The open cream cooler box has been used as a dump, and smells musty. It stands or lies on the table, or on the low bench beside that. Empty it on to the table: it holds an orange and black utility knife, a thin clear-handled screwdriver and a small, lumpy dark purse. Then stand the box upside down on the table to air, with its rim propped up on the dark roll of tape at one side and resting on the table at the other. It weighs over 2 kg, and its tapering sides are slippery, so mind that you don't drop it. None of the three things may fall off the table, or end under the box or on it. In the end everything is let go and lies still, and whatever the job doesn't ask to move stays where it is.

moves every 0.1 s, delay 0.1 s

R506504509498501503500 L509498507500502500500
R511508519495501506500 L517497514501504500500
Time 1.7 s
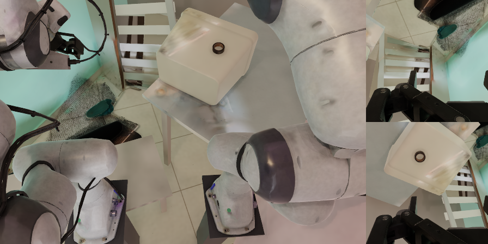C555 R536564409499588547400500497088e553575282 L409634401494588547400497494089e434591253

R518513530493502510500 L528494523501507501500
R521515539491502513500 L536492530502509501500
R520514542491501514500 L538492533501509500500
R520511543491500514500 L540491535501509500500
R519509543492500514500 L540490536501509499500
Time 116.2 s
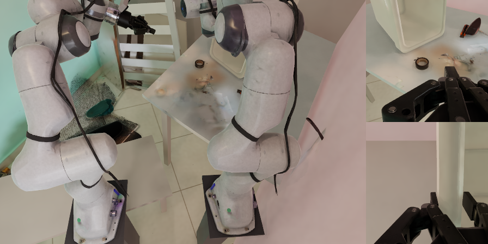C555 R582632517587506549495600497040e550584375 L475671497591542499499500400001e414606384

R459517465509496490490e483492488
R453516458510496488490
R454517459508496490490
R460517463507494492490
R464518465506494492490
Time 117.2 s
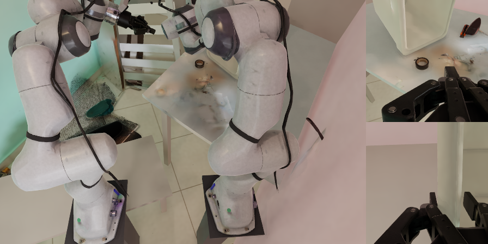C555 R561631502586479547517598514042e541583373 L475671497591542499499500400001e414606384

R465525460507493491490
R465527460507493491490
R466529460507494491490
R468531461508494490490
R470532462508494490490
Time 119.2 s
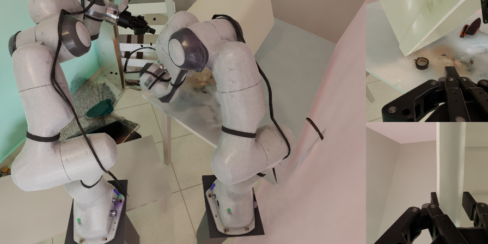C555 R525646470567438541546578541039e520599379 L475671497591542499499500400001e414606384

R509518493502497498490
R510517495502497499490
R512514497502498499490
R514512498
R515511499
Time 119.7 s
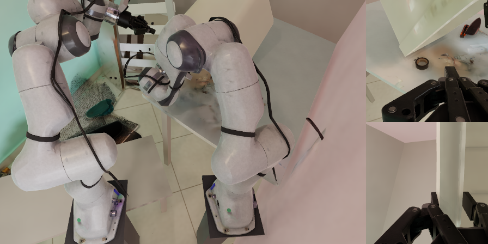C555 R524648468566437541548577543038e519601380 L475671497591542499499500400001e414606384

R500500500500500500490
hold
hold
hold
R501500498
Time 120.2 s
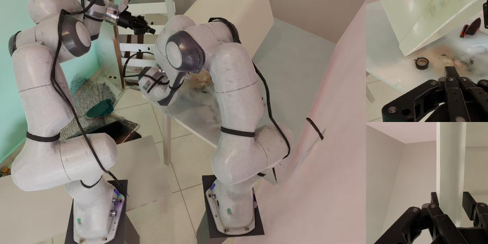C555 R523648469566437540548577542038e518601380 L475671497591542499499500400001e414606384

R502500498
R502500498
R502500498
R502500498
R502500498
R502499498
R503499498
R503499499
R503499499
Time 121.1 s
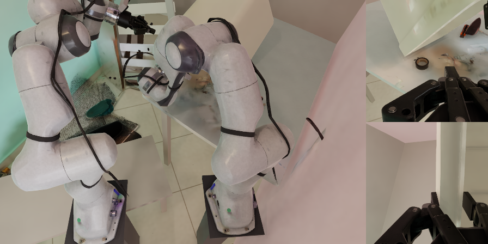C555 R523649468566436541548577542038e518602380 L475671497591542499499500400001e414606384

R503498499
R503498500
R503498500
R502501494501498500490
R500504489501497499490
R499507483502496499490
R497508480502495498490
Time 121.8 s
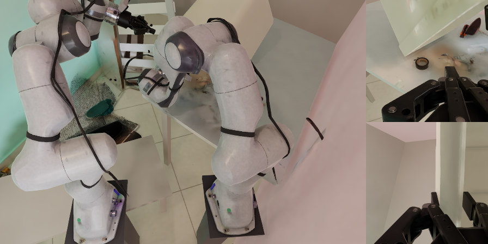C555 R523650467565436541548576544037e518602380 L475671497591542499499500400001e414606384

R498505484501497499490
R497503484502497499490
R497501485
R497500485502499499490
R497499487
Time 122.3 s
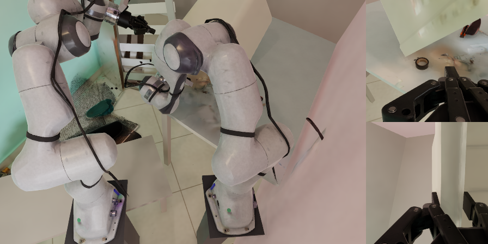C555 R522653462561435545546575547036e517602379 L475671497591542499499500400001e414606384

R497499487502499499490
R496499487
R495500486502499499490
R495501485
R494500486
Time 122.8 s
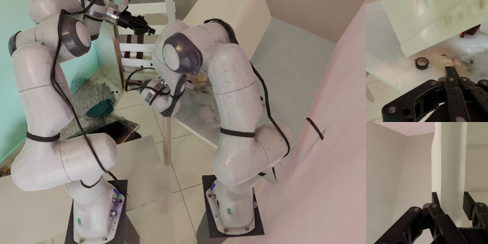C555 R522654460560434545546574549036e516602379 L475671497591542499499500400001e414606384

R494500488
R494499490
R494498491
R494498492
R494498492
R495497493
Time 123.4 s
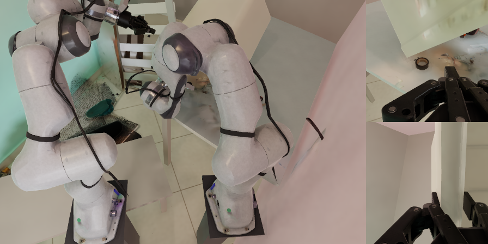C555 R522655458559433546545574549036e516602379 L475671497591542499499500400001e414606384

R495496494
R497495497
R498495499
R499495500
R500495500
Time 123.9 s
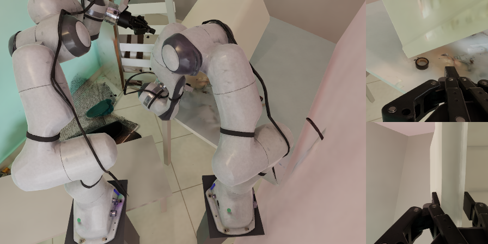C555 R521655457559434545545574549036e515602379 L475671497591542499499500400001e414606384

R500495500
R500495501 L507501493500499498500
R499495501 L515502487500497496500
R499495501 L525505477501494493500
R499495501 L531507467501492491500
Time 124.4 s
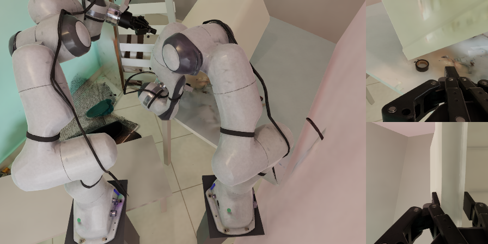C555 R521655457560434545545574549036e516602379 L479671497592538501501500400001e414605383

R499496500 L526505463501493493500
R499496500 L525504457500493494500
R499497499 L524502455501492494500
R499497499 L525502454501491493500
R499498499 L526504452501491493500
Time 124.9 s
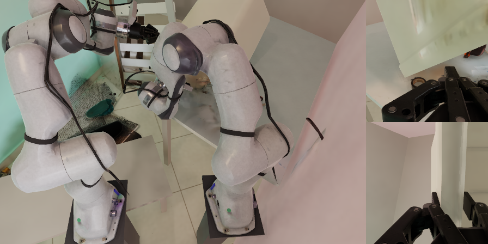C555 R521655457560434544546574549036e516602379 L492673488596524510510501401001e414599379

R499498500 L527505450500491493500
R499498500 L520504457500493496500
R499498500 L517501460500494497500
R499498500 L516498464501494497500
R499498500 L516493466501495497500
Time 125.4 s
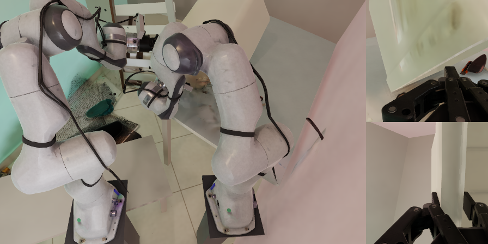C555 R521655457560434544546574549036e516602379 L503674476598513517517499402001e415593374

L517491465501497497500
L510492472
L502494480
R499498500501499499535 L495496486501498502500
R499498500501499499535 L492497490501497503500
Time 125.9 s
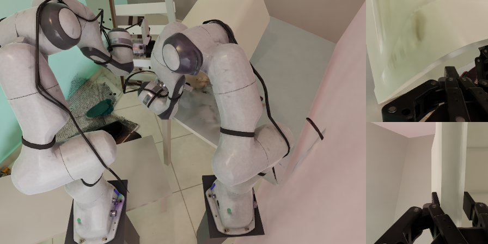C555 R521655457560434544546574549036e516602379 L509673470598509518518499402001e416590372

R499498500501499499535 L492498491501498502500
R500504502499498501526 L493498490501498502500
R501510504497498502513 L495498490
R503514507495498503500 L497498492
R504513506495499503500 L499498495
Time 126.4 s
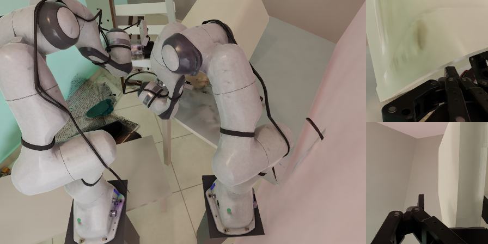C555 R520651456558430542548571552070e515602379 L507672468598510520520500402000e416588370

R505511505496499503500 L500498499
R505508503497500502500 L500498503
R505506501 L501497505
R504504500 L501497505
R504503499 L501497505
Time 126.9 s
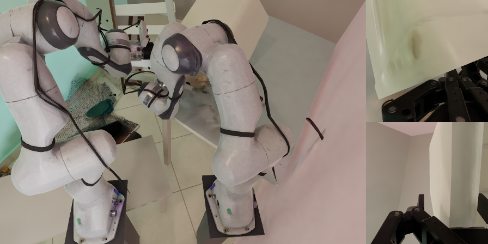C555 R520654457558432545546573550070e515602379 L507673466597511520520500402000e416586368

R503502499 L501497505
R496508494499501502500 L501497505
R489515489497500504500 L501498504
R484523478495501506500 L501499504
R480529470494501508500 L501500503
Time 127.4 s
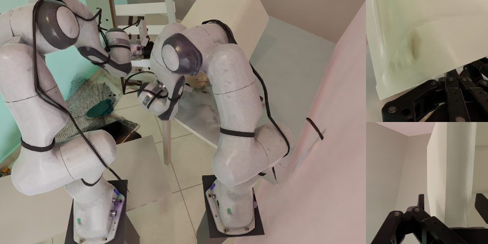C555 R519656455561436546545576547070e515602378 L507672467597511520520501402000e416586368

R483524475496500506500 L501501501
R494519470497501505500 L502502501
R506514465497503504500 L502502500
R513511463498504504500 L502502500
R518503460499504503500 L502502500
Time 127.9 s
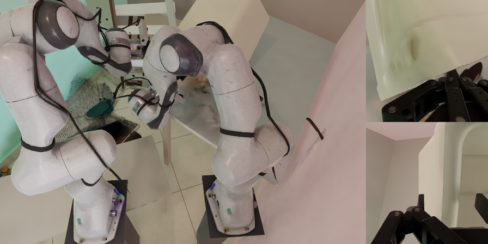C555 R518664444567444548541583539070e513601376 L507671467597511520520501402000e416587368

R522494458499505503500 L502502500
R526489457499505504500 L502502500
R528484458499505504500 L501502500
R529482458500504504500
R530481459500504504500
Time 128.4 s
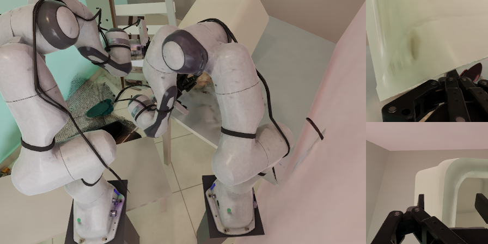C555 R525664430573448545541585533070e515597374 L507672467597510520520500402000e416587369

R522485472501502503500
R522486473500502503500
R524487471500502503500
R528487465500503504500
R521488473500502504500
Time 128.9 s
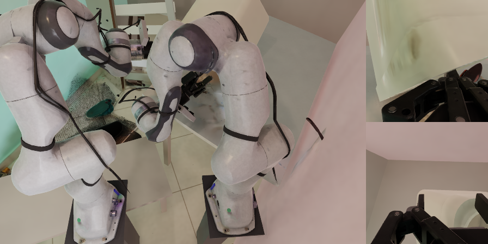C555 R535660416577450541541587529070e519589369 L507672467597510520520500402000e416587369

R521486473500502504500 L497503496500498501500
R523485470500502504500 L494507493500495501500
R526484466500503504500 L491509490500493501500
R528483463500503504500 L485516484500490502500
R529482462500503504500 L480521479500488503500
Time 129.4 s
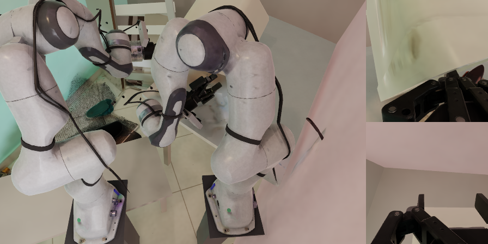C555 R544657405580453538540588524070e523582362 L507673467597508524524499403000e416587369

R522485473501502504500 L481518479500490503500
R513488484502500503500 L477521475500489504500
R505491494502500503500 L475522473500487504500
R501494498502500502500 L474526472500486505500
R499496499 L473529470500486505500
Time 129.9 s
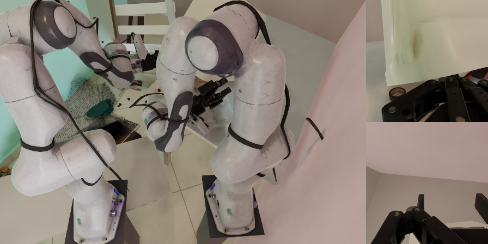C555 R550654398582455536539589523070e526577356 L501684463592508538538498408000e414587369

R498497499 L473530470500487506500
R498497499 L475528471500488505500
R498497499 L479516478501492504500
R499497500 L481513483501493503500
R499498500 L482511487501493502500
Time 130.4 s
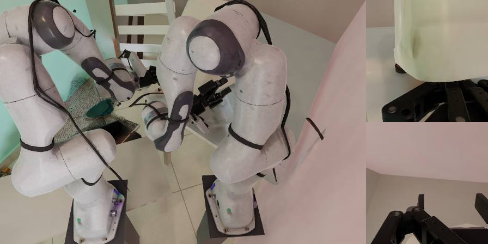C555 R549653398582456536538589524070e527576355 L496697455586514548549498413000e413588369

L483511489501493502500
L487506490502495501500
L488505490502496501500
L489503491502497501500
L490501492502497501500
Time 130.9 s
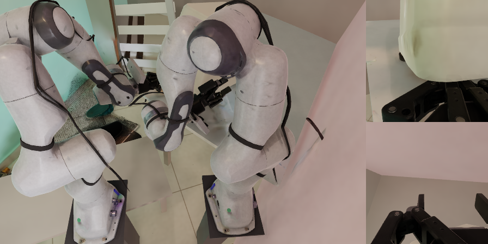C555 R549653397582456536538589524070e527576354 L493704453584516552553499415000e412589370

L490500492502497500500
L491499493502497500500
L491499492502497500500
L492499492502497501500
L493497492502497501500
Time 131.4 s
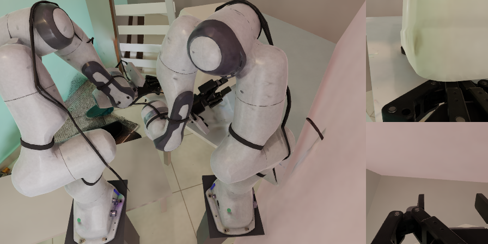C555 R549653397582456536538589524070e527576354 L491707453583517554555498416000e411591371

L495494493502498500500
L496491493
L496490493
L496489494
L496489494
L496489494
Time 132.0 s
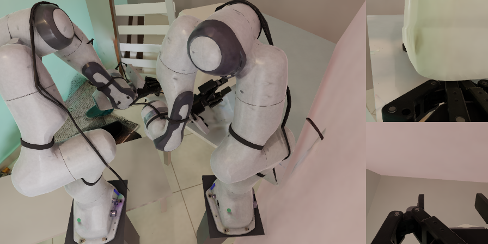C555 R549653397582456536538589524070e527576354 L491709452582517555556498417000e410591372

L497489494
L497490495
L498491496
L499491498
L499492500
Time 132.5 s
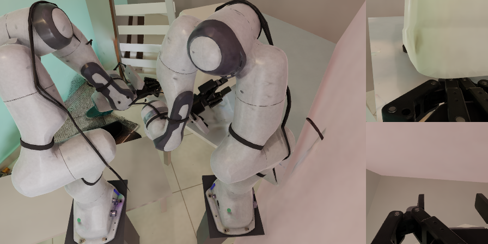C555 R549653398582456536538589524070e527576354 L490708451581516556557500418001e410590371

L499495501
L499498502
hold
L500502501
L501502501
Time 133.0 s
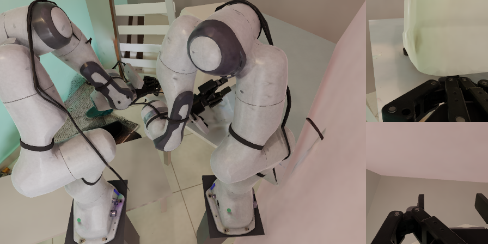C555 R549653398582456536538589524070e527576355 L489705450581516556557501418000e411589369

L501502501
L501502502
L501502502
L501502502
L501502502
L498511498499499502500
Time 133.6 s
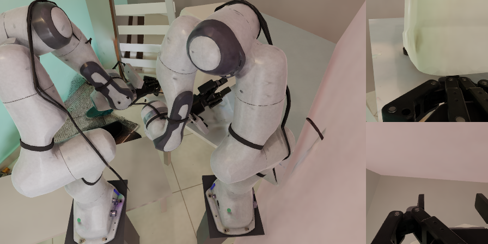C555 R549653398582456536538589524070e527576355 L489705450581516556557500418000e411589369

L495519495498499503500
L492529492496498505500
L489537489495498507500
L490539489495498508500
L493538490496499509500
L497529493498500507500
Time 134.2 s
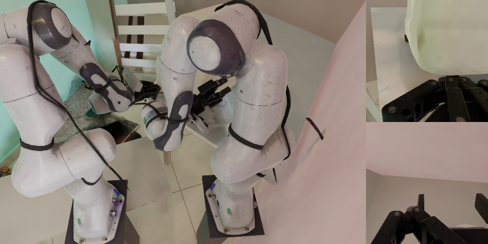C555 R549653398582455536538589524070e527576355 L486712448579522557559497419001e410590370

L499526494498501508500
L500525495498502508500
L500525496498502508500
L501521497499502507500
L501521498499502507500
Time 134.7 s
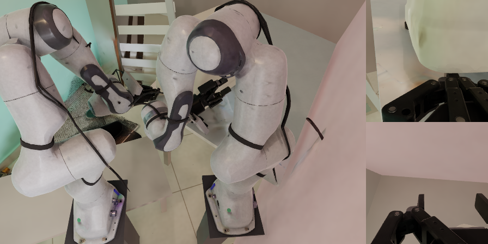C555 R549653398582455536538589524070e527576355 L484718446578527557560497420000e410591371

L502521498499501507500
L501522498499501507500
L502522498499502507500
L502522499499502506500
L503519500500502506500
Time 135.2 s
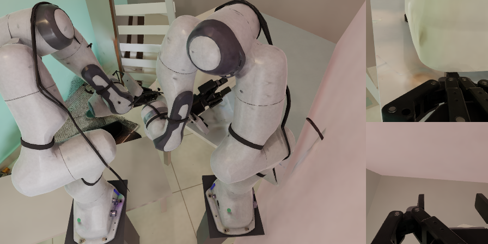C555 R549653398582455536538589524070e527576355 L483721445576531556560497420000e410591372

L503516501500502505500
L504514502501502505500
L504513502501502505500
L504513502501502505500
L504513502501502504500
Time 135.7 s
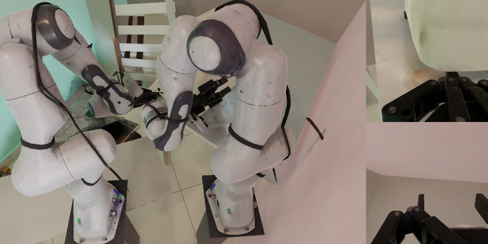C555 R549653398582455536538589524070e527576355 L483722444576532556560498420001e410592372

L504511502500502503500
L505508502
L505504502
L505500501
L503498500
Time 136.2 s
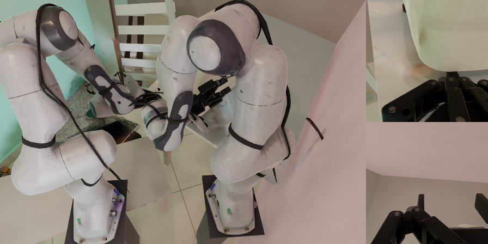C555 R549653398582455536538589524070e527576355 L484726445576535555559500419001e411594374

L501497499
L500497499
L500497499
L495497495
L491497492
L487498489
L482498486
L479498482
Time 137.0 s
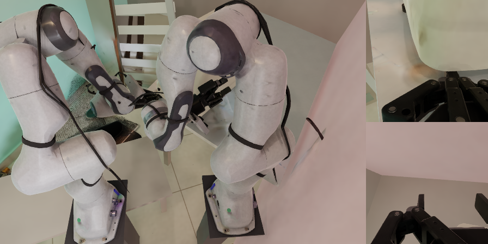C555 R549653398582455536538589524070e527576355 L483726445576535555559500419001e411594374

L477496480
L477492478
L475490477
L471484472
L467479468
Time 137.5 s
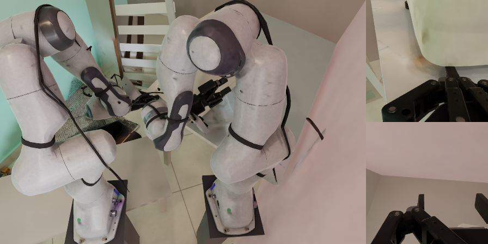C555 R549653398582455536538589524070e527576355 L479725444576532556560500420001e409592372

L463475462498501502517
L462471458497501502517
L461463456495501502540
L460456455495501501530
L462456456495501501540
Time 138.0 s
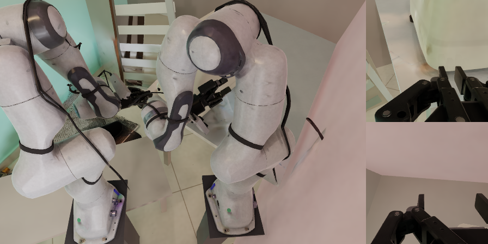C555 R549653398582455536538589524070e527576355 L469713438576531557559503419030e411582361

L465459458495501502530
L473475464494500502518
L481489470494500502506
L487500475494500501500
L490506479495500500500
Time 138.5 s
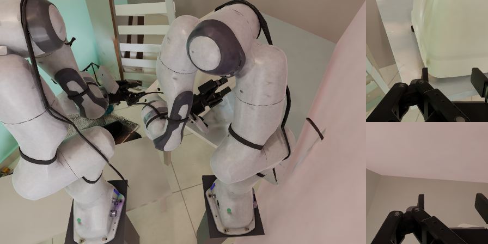C555 R549653398582455536538589524070e527576355 L462700432576532557559504419061e417572347

L490509482495500500500
L490509483495500500500
L490507486496500500500
L492504491
L496501496
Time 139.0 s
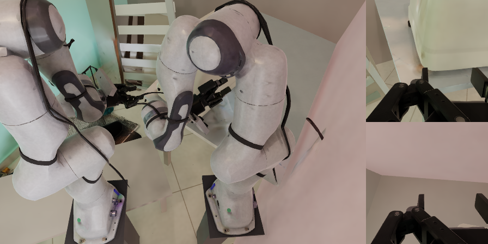C555 R549653398582455536538589524070e527576355 L461703428576534555558501419061e418571345

hold
L501498501
L501498501
L501498501
hold
hold
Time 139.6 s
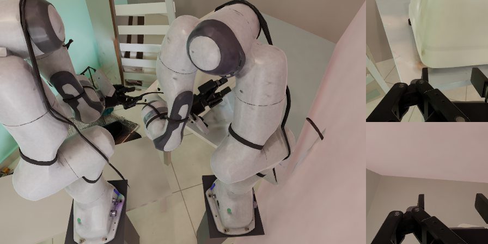C555 R549653398582455536538589524070e527576355 L459702427576534555559500419061e417571345

hold
hold
L502501499
L502501499
L502501499
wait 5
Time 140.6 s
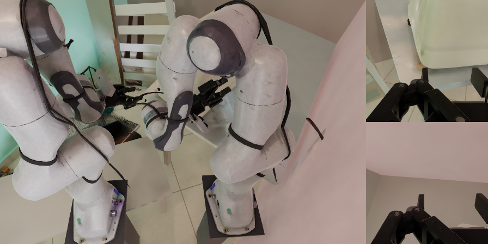C555 R549653398582455536538589524070e527576355 L460702427576534555558500419061e418571345

hold
hold
hold
hold
hold
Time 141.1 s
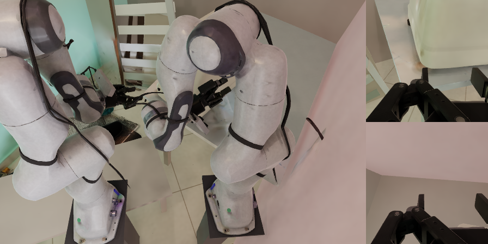C555 R549653398582455536538589524070e527576355 L460702427576534555558500419061e418571345

hold
hold
hold
hold
hold
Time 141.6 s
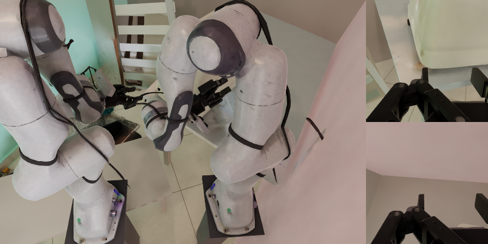C555 R549653398582455536538589524070e527576355 L460702427576534555558500419061e418571345

done
